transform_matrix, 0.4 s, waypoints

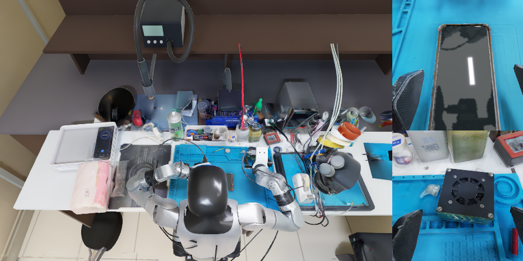R 301 -224 54, 82 -3 -57, -4 -100 -1, 82. L 192 -19 57, 7 -79 -60, -100 -5 -4, 82. Camera -198 23 982, 57 3 -82, 2 -100 -2
right matrix: 0.573 -0.045 0.818 0.301 -0.035 -0.999 -0.030 -0.224 0.819 -0.012 -0.574 0.054; gripper: 0.082
left matrix: -0.001 -0.998 0.065 0.192 -0.605 -0.051 -0.794 -0.019 0.796 -0.041 -0.604 0.057; gripper: 0.082

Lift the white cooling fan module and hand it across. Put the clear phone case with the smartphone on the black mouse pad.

right matrix: 0.570 -0.048 0.820 0.301 -0.033 -0.999 -0.036 -0.225 0.821 -0.006 -0.571 0.056
left matrix: -0.017 -0.998 0.054 0.192 -0.605 -0.033 -0.795 -0.026 0.796 -0.047 -0.604 0.057
